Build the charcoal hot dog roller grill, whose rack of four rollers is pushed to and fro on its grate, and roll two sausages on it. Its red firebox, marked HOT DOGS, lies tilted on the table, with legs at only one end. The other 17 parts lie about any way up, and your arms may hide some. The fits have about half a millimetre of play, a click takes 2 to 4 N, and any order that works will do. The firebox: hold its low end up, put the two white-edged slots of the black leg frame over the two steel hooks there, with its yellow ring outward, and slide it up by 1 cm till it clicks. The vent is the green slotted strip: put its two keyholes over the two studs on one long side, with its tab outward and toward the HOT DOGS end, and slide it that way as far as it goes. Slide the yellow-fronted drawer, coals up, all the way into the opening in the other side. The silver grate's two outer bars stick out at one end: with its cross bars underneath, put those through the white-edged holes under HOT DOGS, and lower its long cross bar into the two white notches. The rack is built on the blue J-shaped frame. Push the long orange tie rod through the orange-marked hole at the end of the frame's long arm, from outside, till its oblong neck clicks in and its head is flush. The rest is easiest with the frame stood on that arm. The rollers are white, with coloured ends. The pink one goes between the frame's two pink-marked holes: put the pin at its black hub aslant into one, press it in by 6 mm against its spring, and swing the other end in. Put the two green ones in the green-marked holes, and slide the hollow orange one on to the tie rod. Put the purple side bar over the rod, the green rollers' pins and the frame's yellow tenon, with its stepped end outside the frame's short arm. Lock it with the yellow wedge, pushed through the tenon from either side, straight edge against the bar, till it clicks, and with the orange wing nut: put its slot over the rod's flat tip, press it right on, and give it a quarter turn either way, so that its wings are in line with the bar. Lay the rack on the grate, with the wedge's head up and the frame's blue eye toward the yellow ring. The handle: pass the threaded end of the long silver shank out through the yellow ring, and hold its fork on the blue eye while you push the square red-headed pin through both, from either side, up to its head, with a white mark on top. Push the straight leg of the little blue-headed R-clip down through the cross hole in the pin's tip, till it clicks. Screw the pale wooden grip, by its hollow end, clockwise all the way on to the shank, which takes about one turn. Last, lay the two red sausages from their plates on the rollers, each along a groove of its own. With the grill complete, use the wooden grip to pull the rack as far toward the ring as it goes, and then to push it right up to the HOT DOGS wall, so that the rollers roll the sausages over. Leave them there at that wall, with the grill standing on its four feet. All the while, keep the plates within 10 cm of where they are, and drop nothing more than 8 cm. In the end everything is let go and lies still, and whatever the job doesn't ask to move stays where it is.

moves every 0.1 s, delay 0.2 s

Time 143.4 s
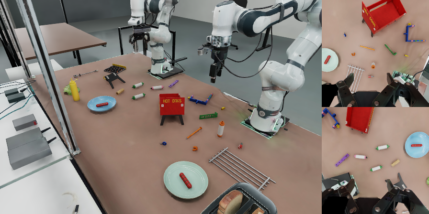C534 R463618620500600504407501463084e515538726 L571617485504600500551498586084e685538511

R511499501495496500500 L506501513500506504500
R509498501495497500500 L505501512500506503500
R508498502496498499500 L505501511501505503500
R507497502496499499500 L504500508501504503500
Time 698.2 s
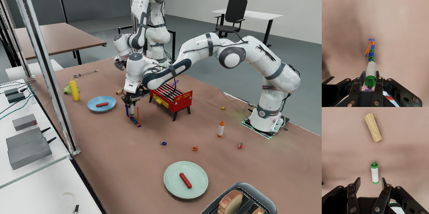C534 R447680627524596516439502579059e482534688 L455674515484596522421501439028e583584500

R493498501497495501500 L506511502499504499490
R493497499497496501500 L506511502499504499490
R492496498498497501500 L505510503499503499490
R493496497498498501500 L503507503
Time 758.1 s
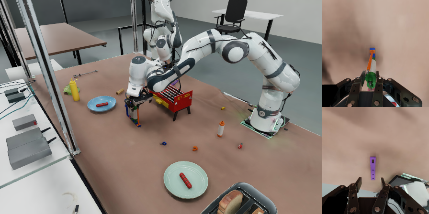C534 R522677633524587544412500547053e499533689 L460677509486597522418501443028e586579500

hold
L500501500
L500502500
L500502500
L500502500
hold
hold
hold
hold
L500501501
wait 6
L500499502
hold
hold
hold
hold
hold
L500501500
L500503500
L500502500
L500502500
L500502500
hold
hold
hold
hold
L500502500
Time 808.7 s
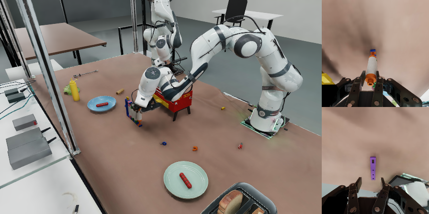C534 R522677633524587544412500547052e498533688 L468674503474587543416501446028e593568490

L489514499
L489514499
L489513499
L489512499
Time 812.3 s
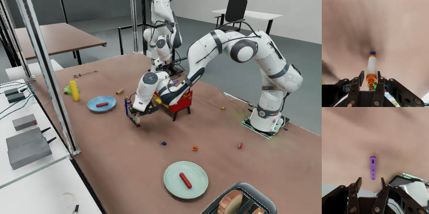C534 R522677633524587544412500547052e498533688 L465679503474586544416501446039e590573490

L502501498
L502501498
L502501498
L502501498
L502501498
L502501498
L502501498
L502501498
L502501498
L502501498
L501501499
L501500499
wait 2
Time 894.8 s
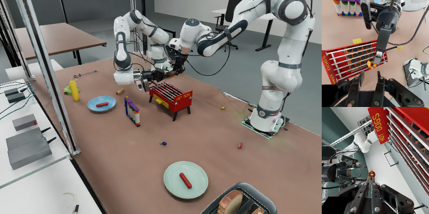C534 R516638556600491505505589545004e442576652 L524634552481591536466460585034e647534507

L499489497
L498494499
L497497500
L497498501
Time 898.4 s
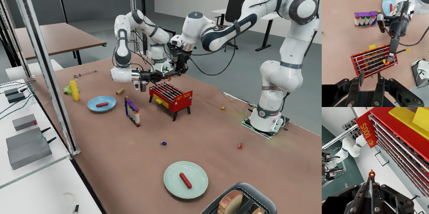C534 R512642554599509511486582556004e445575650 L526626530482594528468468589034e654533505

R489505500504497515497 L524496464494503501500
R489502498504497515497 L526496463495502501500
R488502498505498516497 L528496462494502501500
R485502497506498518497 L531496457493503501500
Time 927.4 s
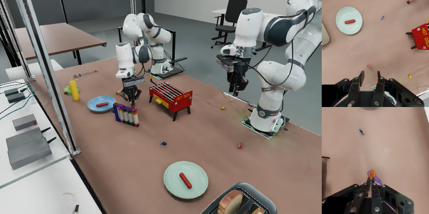C534 R459666502510597476414497449004e462580636 L586620458500600500475500597034e691541516

R504499508503499497506
R505496505502499497495
R505491504
R505489504
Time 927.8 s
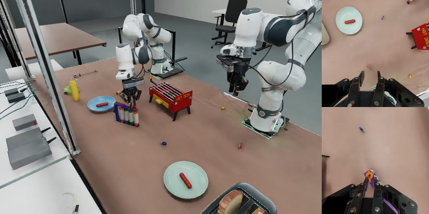C534 R459669503511597478414498449013e462580636 L586620458500600500475500597034e691541516

R506489504501499498508
R506489504501499498508
R506489504501499498507
R506489504
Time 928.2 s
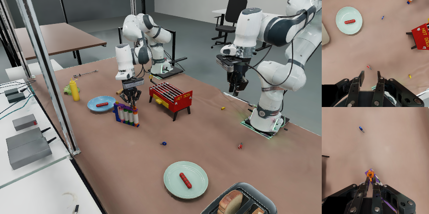C534 R459669503511597478414498449014e462581636 L586620458500600500475500597034e691541516

R506489504
R506489503
R506490503
R506491503
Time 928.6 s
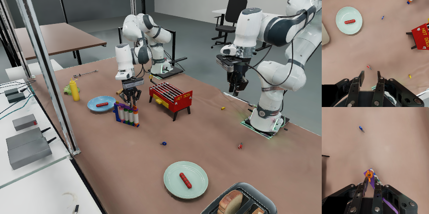C534 R459668503511597478414499449017e462581636 L586620458500600500475500597034e691541516

R505493503
R504494503
R504494503
R504494503
R504494503
R504494503
R503494503
R502495503
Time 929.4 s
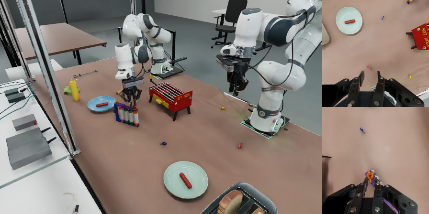C534 R460667503512597478414500449017e462580636 L586620458500600500475500597034e691541516

R501497503
R500499503
R500501503
R500502503500499500508
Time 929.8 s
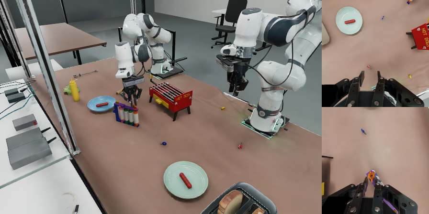C534 R460666503513597479414500449017e462580636 L586620458500600500475500597034e691541516

R500502503500500500508
R500502503500500500508
R499502503
R499502503
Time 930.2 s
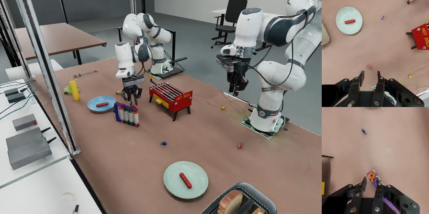C534 R461666503513597479414500448025e462580636 L586620458500600500475500597034e691541516

R499501502
R499501502
R499501502
R499501502
R499501502
R499501502
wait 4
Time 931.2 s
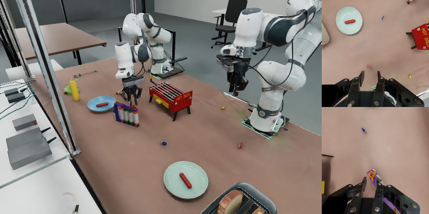C534 R460666504513597479414500448026e462579636 L586620458500600500475500597034e691541516

R501500498
hold
hold
hold
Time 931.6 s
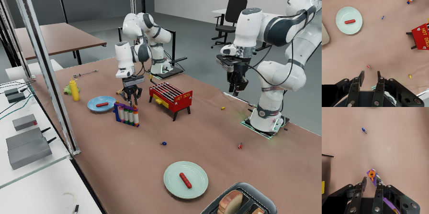C534 R460666504513597479415500448026e462579636 L586620458500600500475500597034e691541516

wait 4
R500492499 L485499501501505501500
R500483499 L470497501501509503500
R499475499 L456496502502513504500
R498478500 L461497500503511503500
R498474502 L457498501504512502488
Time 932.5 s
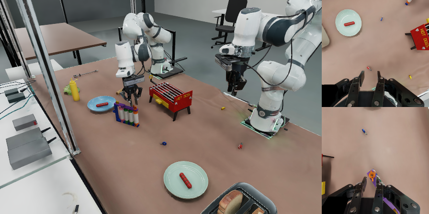C534 R461664503513597478414500448026e462578637 L583620459498600499479500598034e690540515

R498470502 L452499501505513503488
R498465501 L446499503506515504489
R498472500 L457499503505512503500
R498475499501501501494 L455501503505512503500
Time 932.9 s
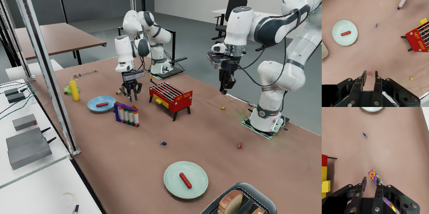C534 R461657503513597477414499448026e463575638 L572619459495600500490499599022e684537510

R499478499501503501494 L453502504505513504500
R500478498501504502495 L447502506505514505500
R500483499501504501500 L458502504505511504500
R500489498500508503500 L456503505505511504500
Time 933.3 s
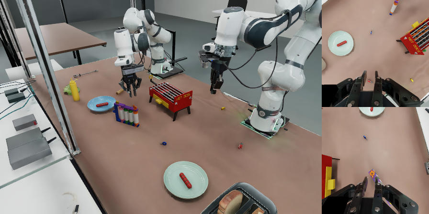C534 R460649503512596476414498449020e464573639 L561619461492600503501497600022e676535505

R500496498499511504500 L453504506505512504500
R499501497499513505500 L448505507505514505500
R497504499499510506500 L458505505504511504500
R492507501498512507500 L456507506504511504500
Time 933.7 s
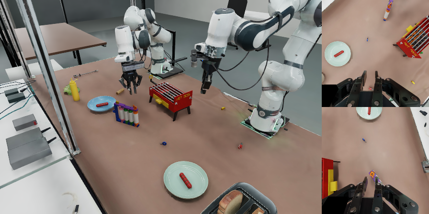C534 R461645502511596474412498453020e465571640 L550620463489599506512495599022e667533502

R487509501496514509500 L453508507505512505500
R484510503495516510500 L448509509505513506500
R486508504497513509500 L458508506504511504500
R486505507496513508500 L457510507504511504500
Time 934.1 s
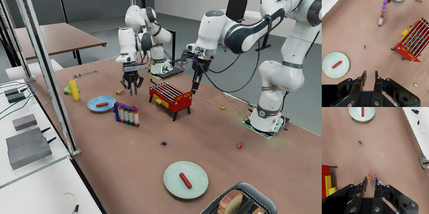C534 R461647501506595470407495463020e466569641 L538621465486599510522494597022e659533499

R484502507495514508500 L454511509504511505500
R481502508493516508500 L449512511505512506500
R485501508495512507500 L459510508504510505500
R485500509495512507500 L458513509504510505500
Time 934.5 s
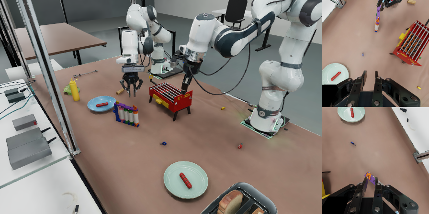C534 R458649502499594465404490475020e466565643 L528624468484598513532493594022e650533497

R483497510494513506500 L455514510504511505500
R481496510492515506500 L450516513504512506500
R485496509494512506500 L459513510504509505500
R485494512494512505500 L458516511504509505500
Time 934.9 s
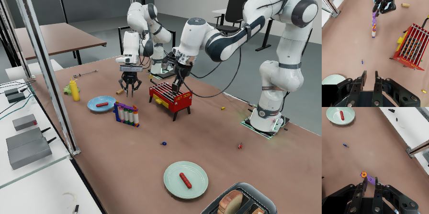C534 R455650504493591460402487488020e468561646 L517627471481597516541493591022e642535495

R485492513493512504500 L457517512504510506500
R482490514491514504500 L452519514505512507500
R486491511493511504500 L461515511504509506500
R486490513493511503500 L460518511504509506500
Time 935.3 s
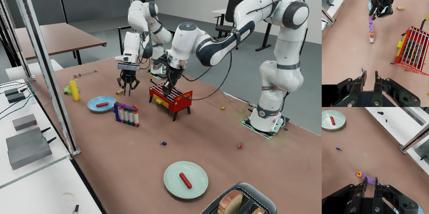C534 R450650507487588455401486501020e469558649 L507631475479596520549493587022e633537494

R487488514492511502500 L458520512504509506500
R485487516490512502500 L454522515505510507500
R488489513492509502500 L462518512504508506500
R489489515492509501500 L461521512504508506500
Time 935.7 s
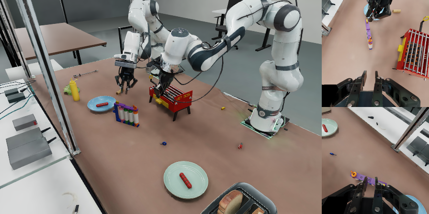C534 R445648511482584449402487513020e470554652 L498636480476594524557494582022e626540492

R490487516492510500500 L460523513504509507500
R488485517490511500500 L456525516505510508500
R488484520490511499500 L454528517505510508500
R489484521490511499500 L453531518505509508500
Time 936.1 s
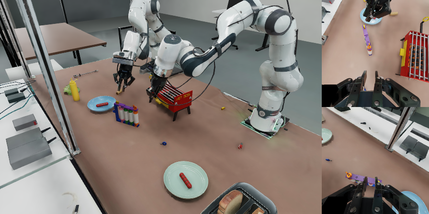C534 R440647515478580444403490524020e472551656 L489641484474593527563495577022e618545491

R492485519492509499500 L458528514505508507500
R495492516492508499500 L461528513505507507500
R497499513493507499500 L462527512505507508500
R499516508494506500500 L467523510505506507500
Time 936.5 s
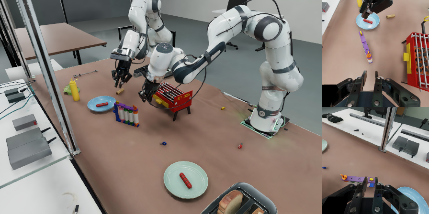C534 R435644521474575439407496536020e475547659 L479649491471590532570497571022e609551490

R500531504496504500500 L471520508505505506500
R503527497 L479513503504503505500
R505535491 L484507499504502504500
R505537487500498503500 L489502496503501504500
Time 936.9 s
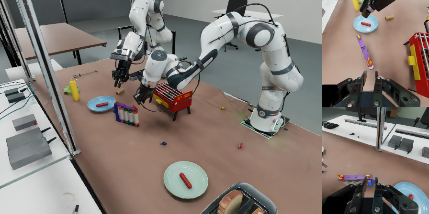C534 R433647527471572437410501543020e480547658 L472656495470589535574499567022e603556490

R504538486500497504500 L491500495503501503500
R504528485500497504500 L493500496504501503500
R504523484500497504500 L494501496504501502500
R503518483499498504500 L494502496504501502500
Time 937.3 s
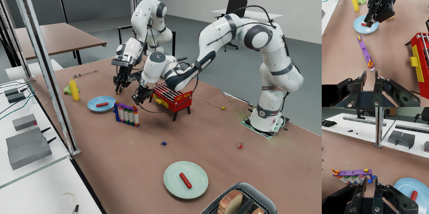C534 R434658528471572437410503544020e485552651 L470657495469588535575500566022e601558489

R502515482499498504500 L494502496504501502500
R503514482499498504500 L494502497504501502500
R504513482499498504500 L495503497504501502500
R504510482499498504500 L495503497504501502500
